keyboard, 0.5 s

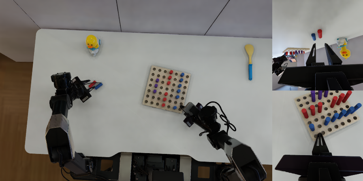R 210 1275 103, -58 64 50, 65 -1 76, 0. L -209 1249 205, 44 79 42, -58 -10 81, 31. Camera 1302, 0 99 14, 100 0 0

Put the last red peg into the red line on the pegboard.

L> a6 f10 k1 q4 l1
